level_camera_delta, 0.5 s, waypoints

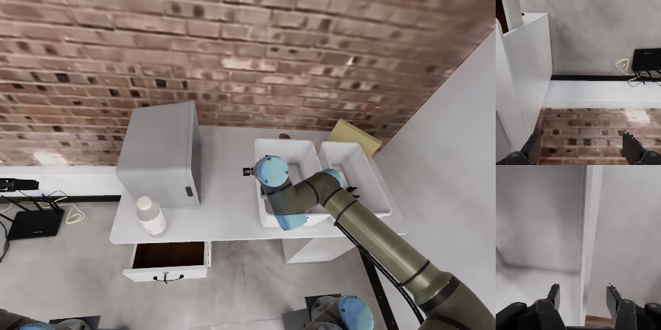R 140 683 490, 6 81 58, -99 13 -9, 55. L -568 622 328, -4 87 49, -100 1 -10, 88. Camera 850, 11 80 60, 99 -13 0

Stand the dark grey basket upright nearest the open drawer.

R499478501500500500501
